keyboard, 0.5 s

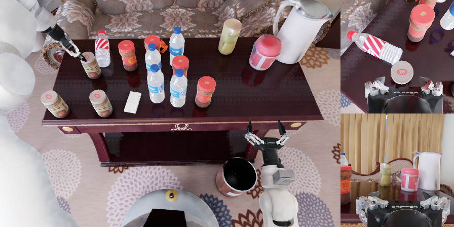R 346 682 367, 5 -2 100, 100 -4 -5, 103. L -368 631 639, 25 95 19, 60 0 -80, 82. Camera 764, 0 87 50, 100 0 0

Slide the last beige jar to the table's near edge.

L> d6 f32 w5
